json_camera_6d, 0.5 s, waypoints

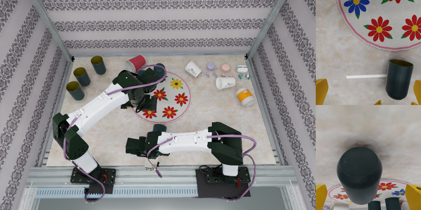R -13 181 903, 3 7 100, -99 -12 4, 87. L -78 3 855, 0 25 97, 100 6 -2, 92. Camera 955, -1 -50 -87
{"right": {"position": [-0.013, 0.181, 0.903], "rotation": [-0.126, 0.990, -0.063, -0.991, -0.124, 0.042], "gripper": 0.087}, "left": {"position": [-0.078, 0.003, 0.855], "rotation": [0.064, -0.967, 0.246, 0.998, 0.061, -0.020], "gripper": 0.092}}

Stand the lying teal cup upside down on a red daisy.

{"right": {"position": [0.000, 0.176, 0.975], "rotation": [-0.130, 0.990, -0.062, -0.989, -0.126, 0.077], "gripper": 0.087}, "left": {"position": [-0.079, 0.005, 0.856], "rotation": [0.067, -0.964, 0.257, 0.998, 0.067, -0.011], "gripper": 0.093}}
